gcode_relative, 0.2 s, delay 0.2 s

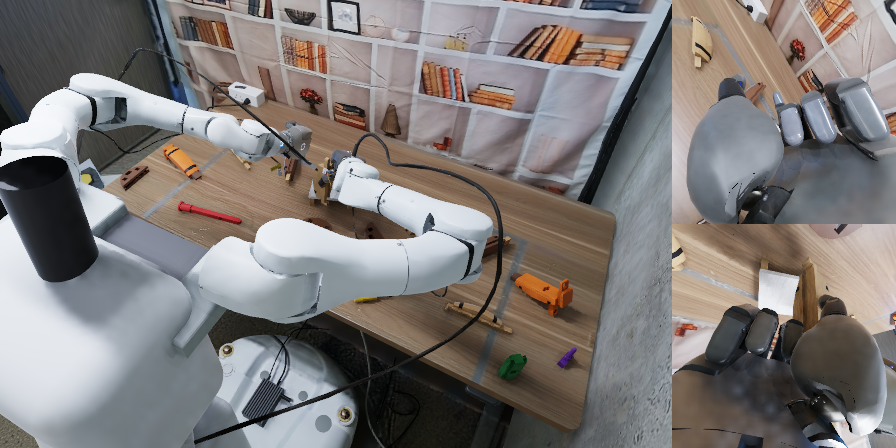R 576 6 152, 0 33 -94, -100 3 1, 33, tips -61 -143 232, -61 -190 232, -28 -136 138, -7 -141 132, 7 -152 120. L 635 189 185, 54 80 -27, 80 -59 -13, 47, tips -69 139 222, -69 197 222, -32 148 126, -15 158 120, 5 162 111. Camera -231 -439 965, 60 31 -73, 46 -89 0

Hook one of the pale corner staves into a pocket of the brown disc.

T1 G91 G1 X-14.3 Y5.7 Z-4.4 A-0.9 B-0.3 C0.7 S0.0
T2 G91 G1 X-1.3 Y-1.1 Z-0.4 A-3.1 B1.2 C1.3 S49.9
